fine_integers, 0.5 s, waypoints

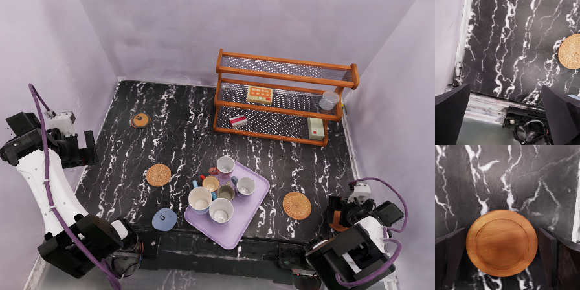R 167 -439 19, 63 -3 -77, -2 -100 2, 85. L 199 454 222, 49 13 -86, 27 -96 1, 89. Camera -93 7 893, 50 3 -86, 9 -100 1
16747,-43884,1924,29330,-176,10467,8549,19870,45394,22220,-29413,-4017,-8086,8925

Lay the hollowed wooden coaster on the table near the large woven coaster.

16904,-43299,1755,29513,-102,10789,8976,19887,45393,22238,-29418,-4009,-8103,8979
